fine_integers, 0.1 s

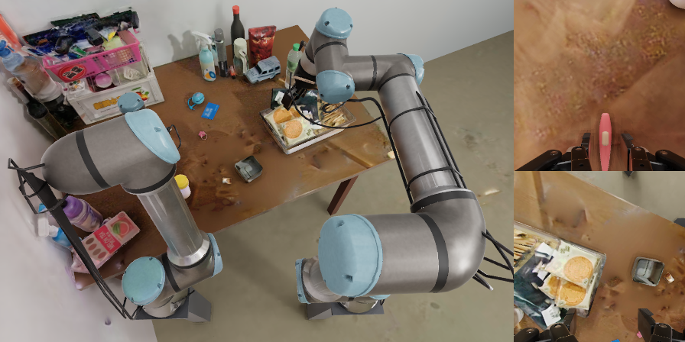R 500 -119 338, 18 18 -97, -71 70 0, 68. L 516 393 19, 1 0 -100, -89 46 0, 36. Camera -152 8 1055, 49 -1 -87, -2 -100 0
49959,-11867,33806,-11221,26794,1434,6791,51571,39275,1903,-16250,26833,-35,3583

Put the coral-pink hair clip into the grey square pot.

49956,-11868,33817,-11203,26789,1429,6787,51558,39179,1397,-16276,26874,-22,3599
